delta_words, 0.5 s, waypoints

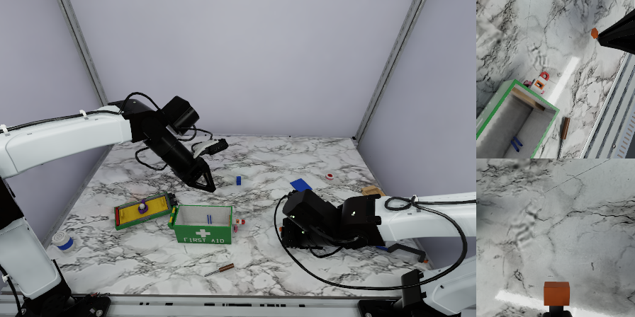R 134 561 344, -34 82 46, 94 32 10, 7. L -67 438 405, 60 80 -9, 48 -44 -76, 22. Camera 643, 1 65 76, 100 -1 0

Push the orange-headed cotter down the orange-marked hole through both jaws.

R left 81 up 56 away 21 tipaway 18 ccw 19 tipleft 17 close 7 L right 20 up 16 near 2 tipnear 20 ccw 19 tipleft 9 close 1
